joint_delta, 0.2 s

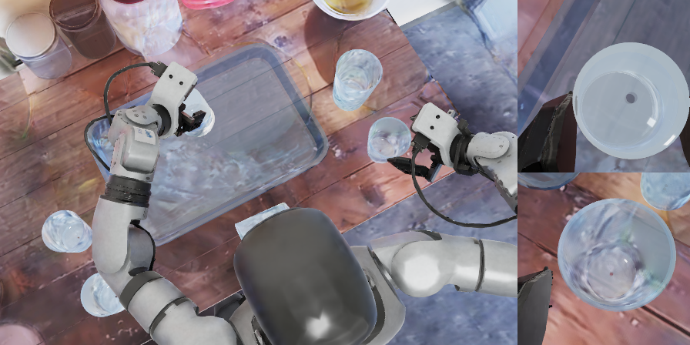R joints 66 -66 -46 -26 56 11 38, 161 -286 101, 61 36 -71, 53 -85 1, 79. L joints -82 34 -50 25 -35 58 -40, 388 8 99, 29 -57 -77, -89 -46 1, 51. Camera 23 61 991, 22 -11 -97, -47 -88 -1

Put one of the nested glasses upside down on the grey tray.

R419468634515474484429501 L526490498515510473511460
